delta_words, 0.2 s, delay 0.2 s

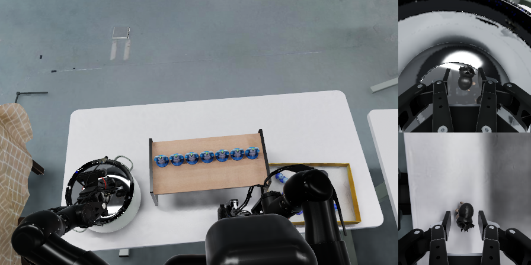R 68 1249 264, -31 91 28, -2 -30 95, 42. L -363 1217 382, -7 85 53, 98 -3 19, 43. Camera 1278, -2 90 44, 100 2 0

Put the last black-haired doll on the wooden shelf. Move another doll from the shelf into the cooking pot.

R right 3 up 14 near 4 tipaway 0 open 1 L up 19 near 7 tipaway 0 open 1
